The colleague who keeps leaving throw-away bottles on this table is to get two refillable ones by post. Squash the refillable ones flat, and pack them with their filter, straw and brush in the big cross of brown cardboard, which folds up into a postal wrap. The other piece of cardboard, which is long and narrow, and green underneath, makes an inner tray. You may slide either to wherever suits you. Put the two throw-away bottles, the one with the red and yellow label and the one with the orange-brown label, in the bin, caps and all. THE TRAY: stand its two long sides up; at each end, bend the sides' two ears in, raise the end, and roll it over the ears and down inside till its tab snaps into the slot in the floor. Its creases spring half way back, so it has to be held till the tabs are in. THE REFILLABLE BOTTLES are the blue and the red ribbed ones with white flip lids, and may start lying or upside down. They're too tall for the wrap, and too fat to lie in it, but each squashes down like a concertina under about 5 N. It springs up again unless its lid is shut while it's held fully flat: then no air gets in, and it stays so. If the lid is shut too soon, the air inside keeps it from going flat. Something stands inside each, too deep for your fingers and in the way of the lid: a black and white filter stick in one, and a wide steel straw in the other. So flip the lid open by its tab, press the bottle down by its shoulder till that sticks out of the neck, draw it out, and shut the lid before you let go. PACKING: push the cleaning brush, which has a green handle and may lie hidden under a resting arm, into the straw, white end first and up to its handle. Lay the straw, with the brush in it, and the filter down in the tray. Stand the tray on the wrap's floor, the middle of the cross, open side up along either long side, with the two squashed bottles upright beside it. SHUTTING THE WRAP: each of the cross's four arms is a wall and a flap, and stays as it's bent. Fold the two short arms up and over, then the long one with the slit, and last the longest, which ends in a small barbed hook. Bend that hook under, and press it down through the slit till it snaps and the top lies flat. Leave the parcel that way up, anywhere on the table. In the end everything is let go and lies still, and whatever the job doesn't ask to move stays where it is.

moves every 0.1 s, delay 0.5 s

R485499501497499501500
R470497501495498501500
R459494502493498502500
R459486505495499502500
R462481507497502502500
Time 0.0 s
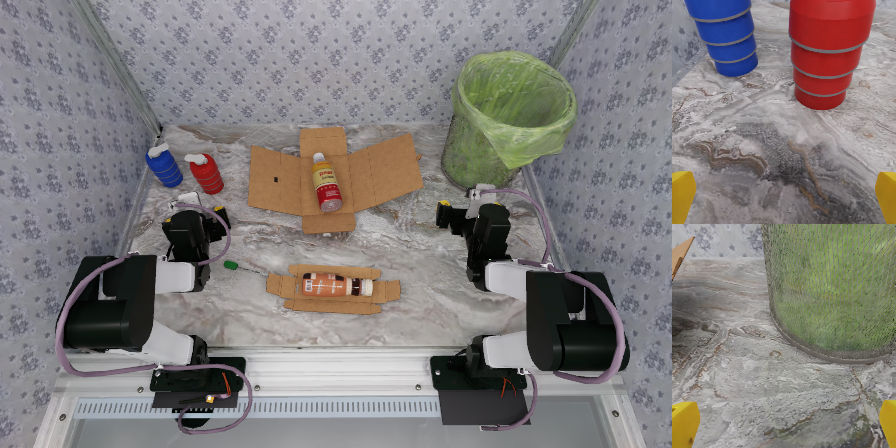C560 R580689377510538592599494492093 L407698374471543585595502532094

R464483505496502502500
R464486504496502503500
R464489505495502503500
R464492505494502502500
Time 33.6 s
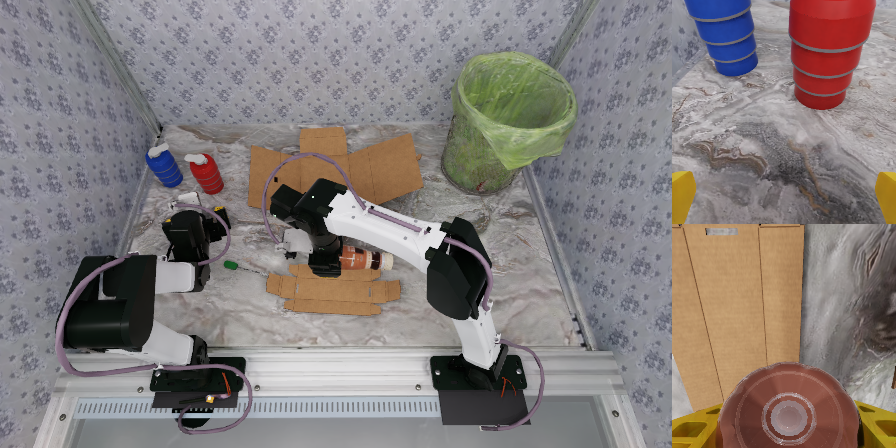C560 R499684342505599514507486599052 L407698374471543585595502532094

R538444531525502511490
R539443530525503510490
R538441530524503509490
R537437531524503509490
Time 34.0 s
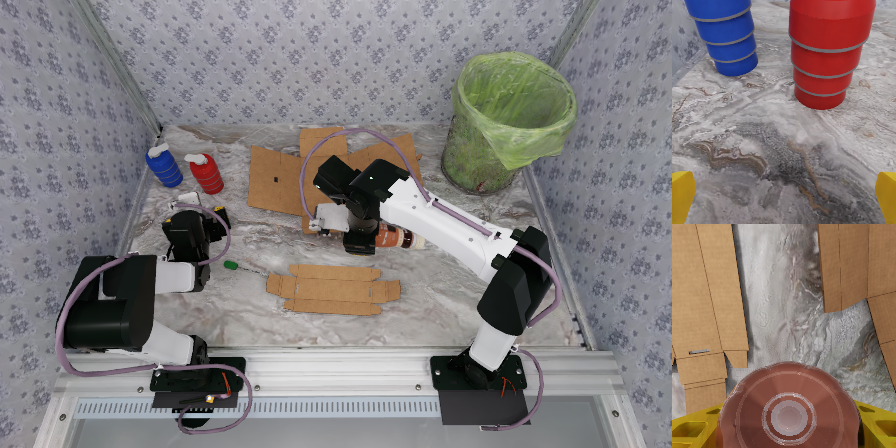C560 R515671350498596529511471595052 L407698374471543585595502532094

R534434533523503508490
R530429534522502509490
R524421538522501511490
R510435528518498510490
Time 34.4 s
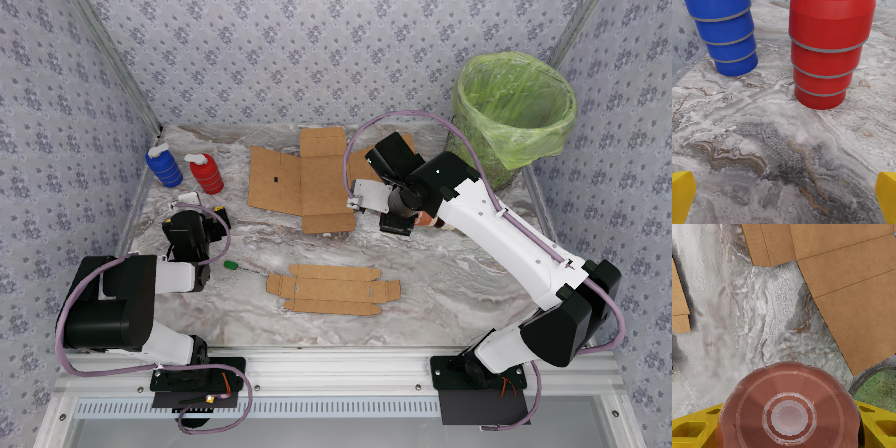C560 R532657357494588547519454587052 L407698374471543585595502532094

R507439527516497510490
R507445532512496510490
R513438542512496511490
R519439549513496512490
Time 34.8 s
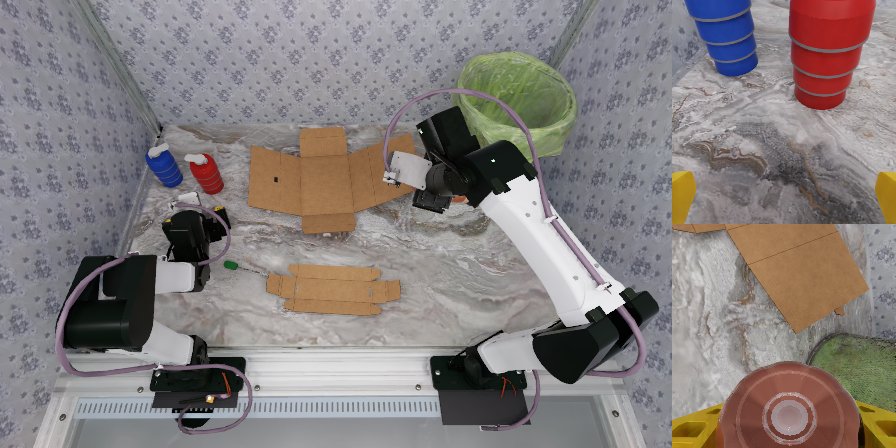C560 R547642366497579561528442577052 L407698374471543585595502532094

R517445548512494513490
R513459543510493512490
R510469539510492512490
R507476535509492511490
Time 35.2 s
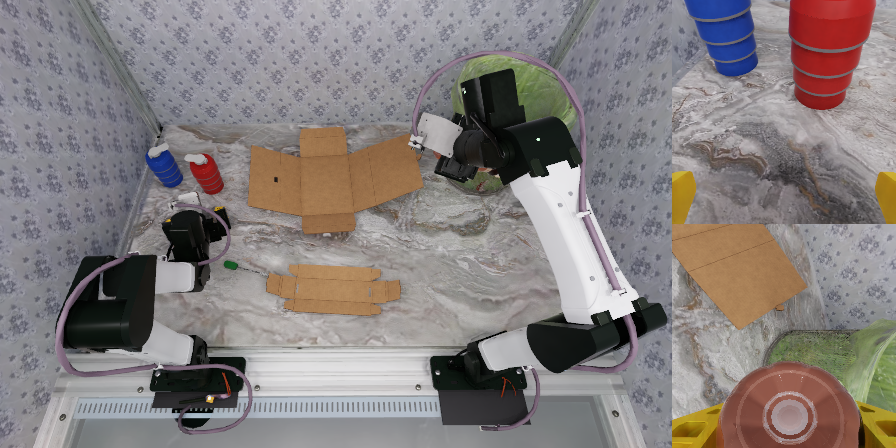C560 R556626375495571570534435568052 L407698374471543585595502532094

R500479525508492509490
R502482529509494510490
R504488531509496511490
R511489538510498512490
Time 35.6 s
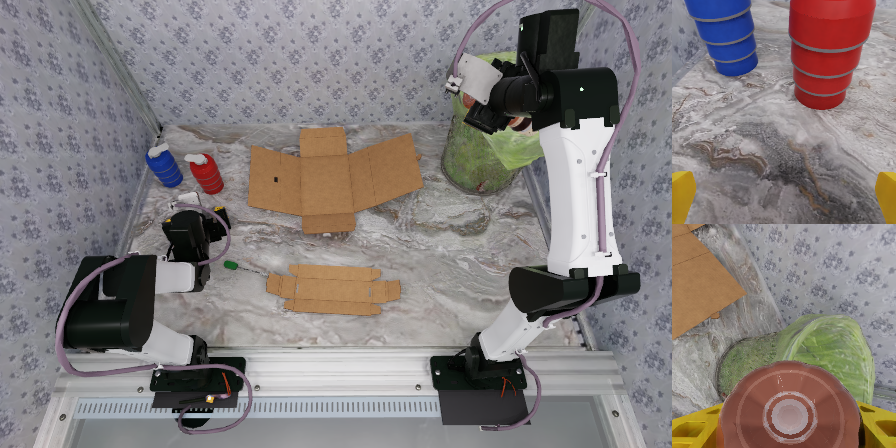C560 R567614390491564577542432561052 L407698374471543585595502532094

R507487533510498510490
R504489536511500512490
R502493536510502514490
R506497542510504516490
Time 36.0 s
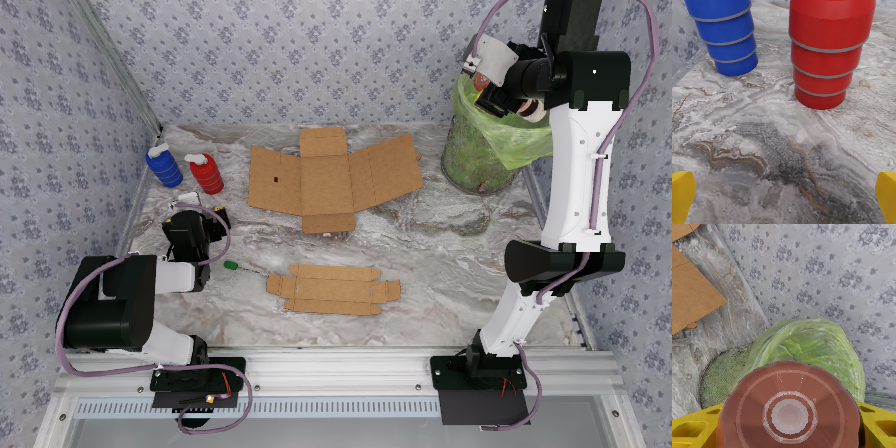C560 R572613397487562578545434560052 L407698374471543585595502532094

R505498537509503513490
R505507539506504514490
R503512538504505515490
R504514540504507516490
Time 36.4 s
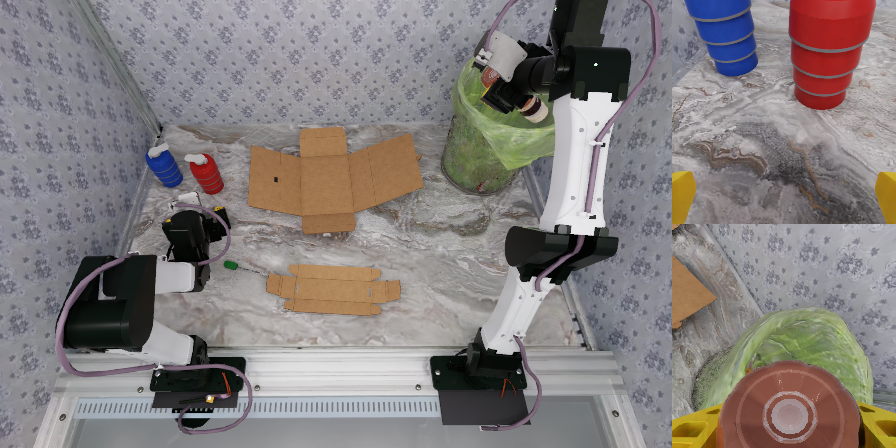C560 R577617404486561578552437558052 L407698374471543585595502532094

R507519541502509517490
R508522540501510517490
R507520537502510516490
R507517534503510515490
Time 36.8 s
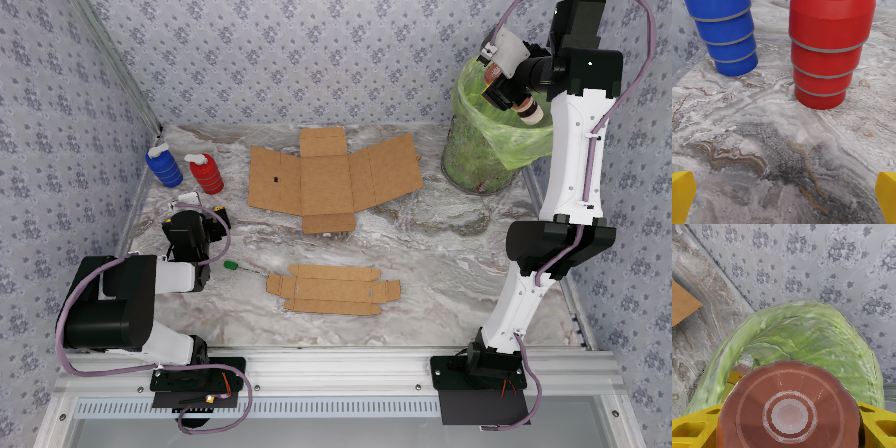C560 R582623411487562578562444555052 L407698374471543585595502532094

R507514533504511515490
R507516533503511514490
R508527534500512514490
R509530533500513514490
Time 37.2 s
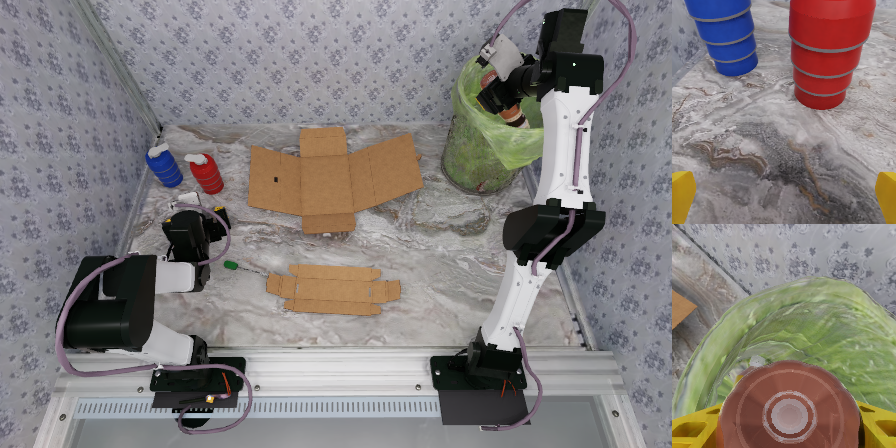C560 R586637419488568573574457552052 L407698374471543585595502532094

R509523529501513512490
R509520527502514512490
R510523528501514511490
R509525528501514511490
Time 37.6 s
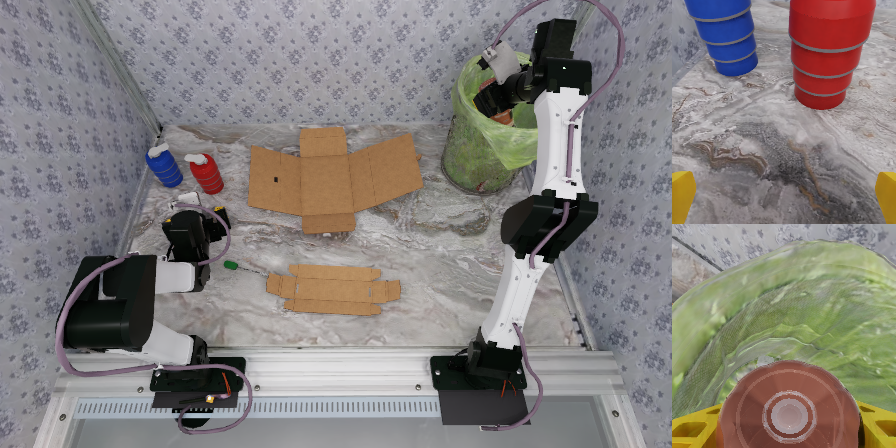C560 R588647424489571570583469545052 L407698374471543585595502532094

R507516524503511508490
R505511519503510507490
R505505518505508507490
R505508520505508506490
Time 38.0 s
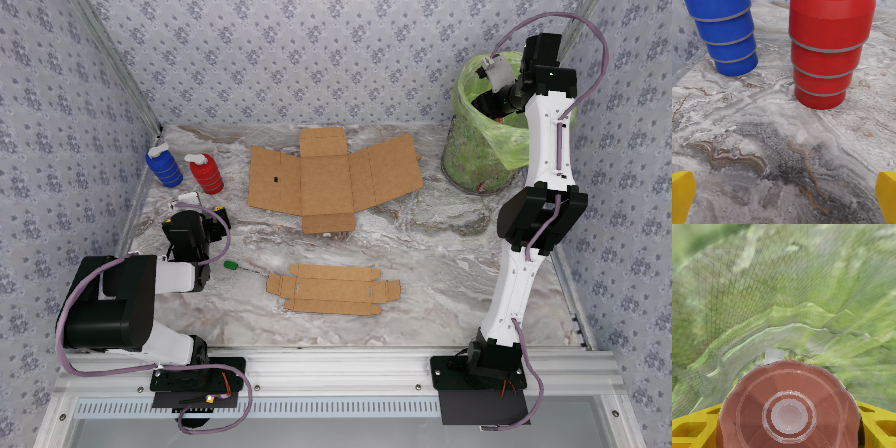C560 R591658427490576565591480536052 L407698374471543585595502532094

R505512520504507506490
R504513520503506505490
R503512519503505505490
R502507518504505505490
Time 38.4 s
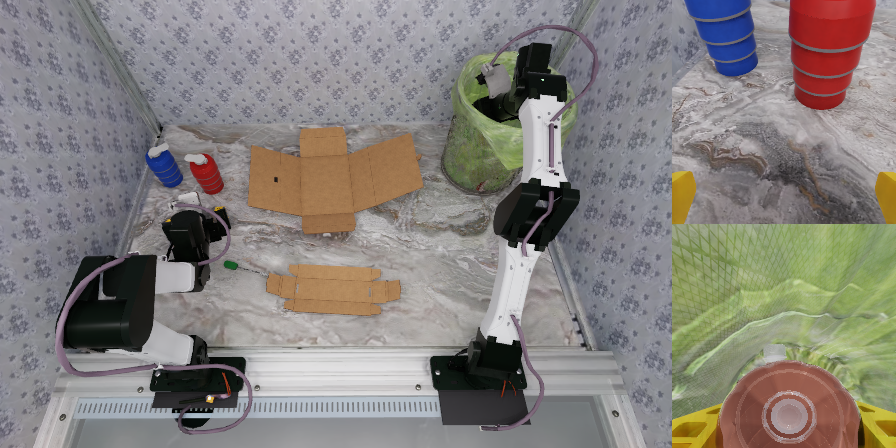C560 R593665429493578562595487528052 L407698374471543585595502532094

R501509515503504505490
R501512514502504505490
R500513514502504505490
R500513514502503504490
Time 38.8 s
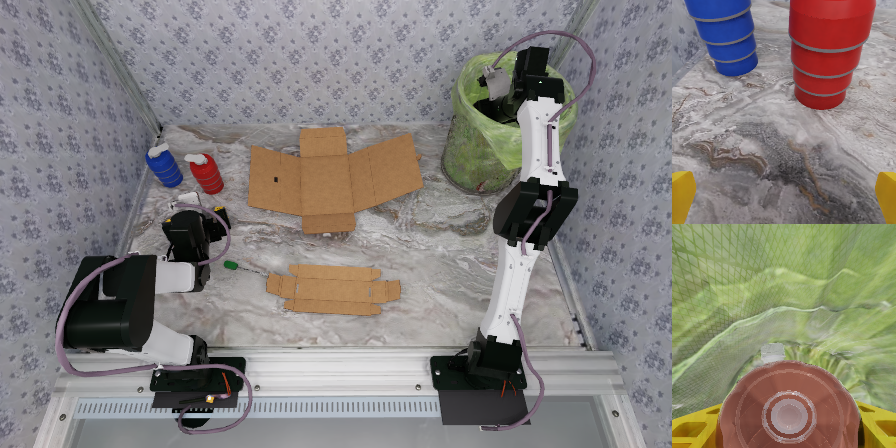C560 R594669431494579562597490523052 L407698374471543585595502532094

R499513514502503504490
R499513514502502504490
R499513514502502504490
R498512514502501504490
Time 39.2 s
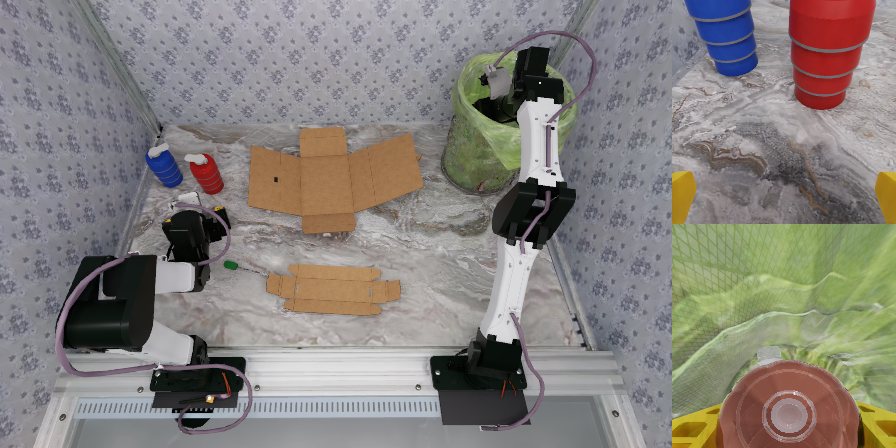C560 R595669432495578562598491520052 L407698374471543585595502532094

R498512514502501504490
R498512512502501504490
R497509507501500503514
R496508505500499503505
